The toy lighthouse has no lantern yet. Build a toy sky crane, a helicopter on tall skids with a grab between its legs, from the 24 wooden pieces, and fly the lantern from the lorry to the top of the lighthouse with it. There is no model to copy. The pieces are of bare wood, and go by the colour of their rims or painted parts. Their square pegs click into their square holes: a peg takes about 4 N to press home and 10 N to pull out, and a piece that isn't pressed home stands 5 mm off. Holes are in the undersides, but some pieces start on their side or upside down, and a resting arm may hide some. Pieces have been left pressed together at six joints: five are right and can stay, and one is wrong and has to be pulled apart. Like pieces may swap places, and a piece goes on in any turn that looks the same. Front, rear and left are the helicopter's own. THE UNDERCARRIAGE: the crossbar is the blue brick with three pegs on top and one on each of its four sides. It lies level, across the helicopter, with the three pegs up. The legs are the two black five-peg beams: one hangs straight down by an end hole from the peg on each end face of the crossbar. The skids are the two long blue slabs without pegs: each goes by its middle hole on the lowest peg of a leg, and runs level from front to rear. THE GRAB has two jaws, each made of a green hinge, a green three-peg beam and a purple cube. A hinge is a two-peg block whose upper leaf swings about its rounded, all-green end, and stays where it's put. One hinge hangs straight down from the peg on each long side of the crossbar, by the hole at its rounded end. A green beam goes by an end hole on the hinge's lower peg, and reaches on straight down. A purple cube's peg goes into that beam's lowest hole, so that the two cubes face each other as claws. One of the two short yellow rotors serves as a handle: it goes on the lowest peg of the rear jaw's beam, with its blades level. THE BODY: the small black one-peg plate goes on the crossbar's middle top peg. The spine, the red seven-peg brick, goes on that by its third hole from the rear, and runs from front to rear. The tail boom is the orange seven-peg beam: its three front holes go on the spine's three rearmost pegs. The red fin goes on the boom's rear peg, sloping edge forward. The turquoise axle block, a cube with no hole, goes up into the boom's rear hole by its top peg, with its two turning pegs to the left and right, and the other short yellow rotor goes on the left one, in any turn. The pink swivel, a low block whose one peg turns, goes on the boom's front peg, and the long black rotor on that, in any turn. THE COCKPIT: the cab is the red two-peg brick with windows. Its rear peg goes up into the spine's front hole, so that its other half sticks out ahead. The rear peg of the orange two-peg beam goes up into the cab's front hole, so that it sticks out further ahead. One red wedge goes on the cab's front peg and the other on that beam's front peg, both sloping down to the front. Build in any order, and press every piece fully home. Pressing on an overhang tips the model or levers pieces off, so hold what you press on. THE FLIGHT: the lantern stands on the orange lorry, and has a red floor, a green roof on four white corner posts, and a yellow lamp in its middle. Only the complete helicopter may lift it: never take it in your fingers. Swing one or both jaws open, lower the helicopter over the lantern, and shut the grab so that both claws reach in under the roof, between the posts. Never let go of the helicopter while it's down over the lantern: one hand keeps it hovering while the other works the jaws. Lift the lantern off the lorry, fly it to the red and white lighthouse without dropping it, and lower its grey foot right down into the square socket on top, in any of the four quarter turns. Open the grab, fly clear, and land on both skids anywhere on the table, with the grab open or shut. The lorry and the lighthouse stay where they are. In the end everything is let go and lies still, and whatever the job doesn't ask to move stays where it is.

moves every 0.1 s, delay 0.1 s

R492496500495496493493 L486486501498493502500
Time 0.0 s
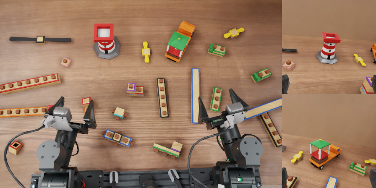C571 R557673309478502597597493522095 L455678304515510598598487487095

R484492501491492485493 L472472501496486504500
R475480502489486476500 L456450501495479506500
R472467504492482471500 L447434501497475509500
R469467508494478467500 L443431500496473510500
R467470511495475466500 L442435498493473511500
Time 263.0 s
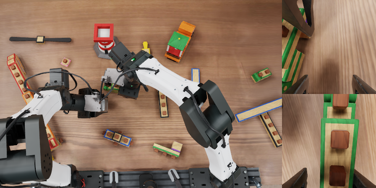C571 R489712322481598502519502598048 L470710307569570516501522402049

R506449528506515505513 L480458516494469512500
R510467539504527502506 L475464514492461512500
R513479545503536500500 L473469512491456510500
R515491552502543500500 L470471511493452507500
R520506551499547498500 L469470509494450504500
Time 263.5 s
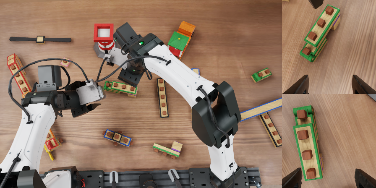C571 R491699334479597511544499590060 L465694310550579536536518409049

R524513549498550498500 L468469507497449500500
R525511550499551499500 L467468505499448498500
R526508549501550500500 L467468502502448494500
R528507548503549501500 L466467500505449492500
R528507541503545501500 L466468497507451489500
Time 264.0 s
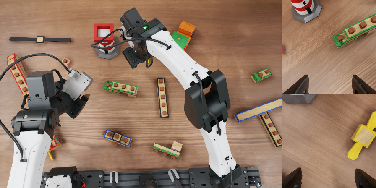C571 R499704354490598519587499550060 L456680312523577559582518445049

R526507536503541501500 L467470495508452487500
R517504524502528500500 L470474493508457486500
R510501514502517500500 L472478493509461486500
R505498508502509500500 L479488495505473491500
R503497506502505499500 L485498498502482495500
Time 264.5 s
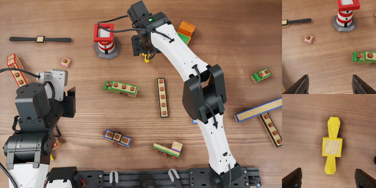C571 R506707364498597522599499514061 L448666310501566575600506493049

R502497506502503499500 L490503500499490498500
R502497506502502499500 L492505500498493500500
R502498505 L493505500499495501500
R502500503 L494505500499496502500
R502502501 L495505500499497501500
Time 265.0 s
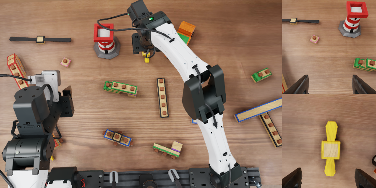C571 R506706365498597524599499511061 L446665310496564577600502503049

R501501501 L497502501
R501501500 L498501501
hold
hold
hold
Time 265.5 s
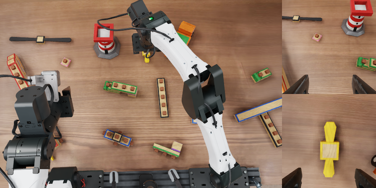C571 R506706365499597524599498510061 L445666310494565576600503505049

hold
R500510500500501500500
R501521499499502500500
R502529499
R503532498497502499500
R502530500
R502528499497500499500
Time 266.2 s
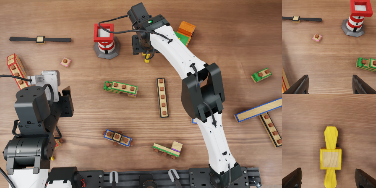C571 R506712367498597526600500508061 L445666310494565576600503505049

R502524498
R502521498
R502518497
R502515496
R502513495
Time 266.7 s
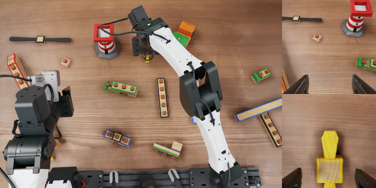C571 R506717369499597525600499508061 L445666310494565576600503505049

R501512495
R501511495
R501511495
R501510495
R501509496
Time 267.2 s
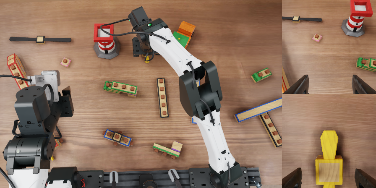C571 R506718369499597525600499508061 L445666310494565576600503505049

R500506497499500500460
R500503498500500500460
R499500499500500500460
R499499499500500500470
R499499499500500500470
